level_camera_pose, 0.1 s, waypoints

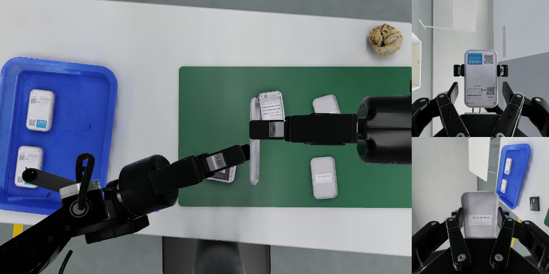R 63 338 12, -96 28 1, 28 96 0, 59. L 46 343 -16, 91 -26 33, -27 -96 -1, 76. Camera 695, -1 100 1, 100 1 0
R516584253404528501528596500059 L512586246591474533473404499076

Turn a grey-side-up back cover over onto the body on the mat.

R516584253404528501528596500053 L513585246590474534472404500076
